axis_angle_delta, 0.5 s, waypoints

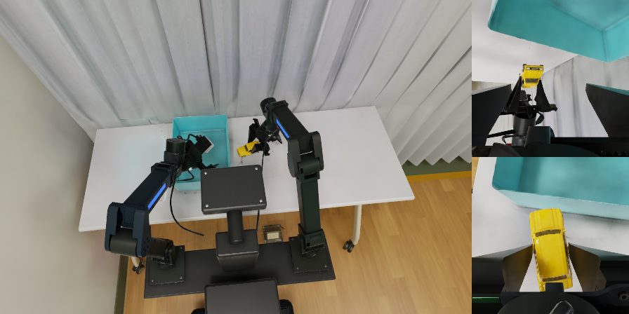R 404 -85 156, -8 48 -87, 99 13 -2, 45. L 342 81 210, 49 -61 -63, 81 58 7, 84. Camera -170 3 1115, 49 -2 -87, -7 -100 -1

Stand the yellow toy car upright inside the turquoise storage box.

right position: -2.1 5.0 0.6; rotation: 0.46 -0.01 0.89 4.3; gripper: 0.0
left position: 0.2 -1.6 -1.2; rotation: 0.26 0.49 -0.83 11.2
